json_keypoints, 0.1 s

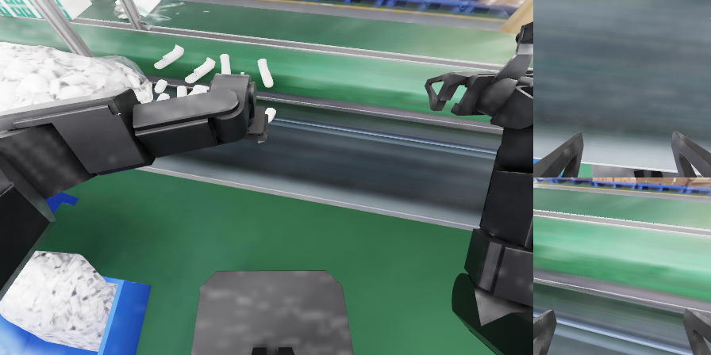R 591 -367 226, 93 2 -38, 3 -100 1, 99. L 564 75 92, 24 -2 -97, -9 -100 0, 69. Base. Camera 219 23 488, 50 0 -87, 0 -100 0
{"right": {"points": [480.1, -369.7, 271.4, 589.7, -307.4, 226.0, 592.9, -426.5, 226.7]}, "left": {"points": [534.9, 77.7, 208.1, 560.1, 31.0, 91.6, 567.8, 119.7, 91.8]}, "base": [0.0, 0.0, 0.000]}

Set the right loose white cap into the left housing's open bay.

{"right": {"points": [480.0, -369.7, 271.3, 589.7, -307.4, 226.0, 592.9, -426.5, 226.8]}, "left": {"points": [534.7, 77.7, 208.2, 560.0, 30.9, 91.7, 567.9, 119.8, 91.9]}, "base": [5.9, 7.8, -0.010]}
